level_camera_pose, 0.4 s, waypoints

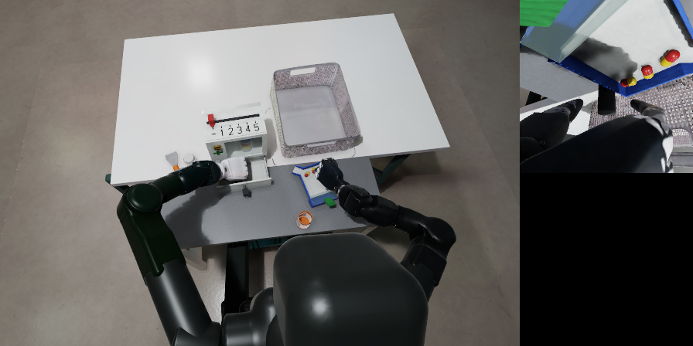R 231 975 438, 27 79 55, -90 0 44, 55, tips -15 72 175, -17 144 184, -23 96 122, -42 99 120, -60 102 115. L -107 1014 432, -16 97 19, 94 9 32, 25, tips -4 98 169, -6 143 179, 4 105 117, 24 109 118, 42 111 116. Camera 1043, -2 91 40, 100 2 0
R558744360527579555410500544055t500500500i500500500m500500500r500500500l500500500 L473754358484597519594509532025t500500500i500500500m500500500r500500500l500500500

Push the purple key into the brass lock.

R561747365527578556410500543052t500499500 L475746357483597519594510532000
